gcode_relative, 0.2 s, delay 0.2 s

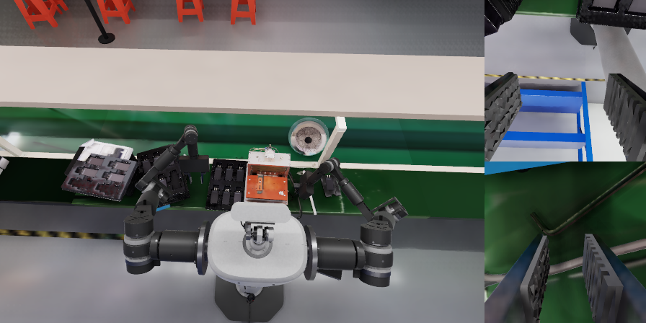R 423 -252 44, -11 34 -93, 98 -10 -16, 21. L 391 305 232, -50 -3 -86, 6 -100 0, 53. Camera -175 31 1445, 49 3 -87, 5 -100 -1

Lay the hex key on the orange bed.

T1 G91 G1 X-8.5 Y10.2 Z-0.9 A3.5 B-1.7 C9.7 S20.0
T2 G91 G1 X0.0 Y0.0 Z0.0 A0.0 B0.0 C0.0 S52.1
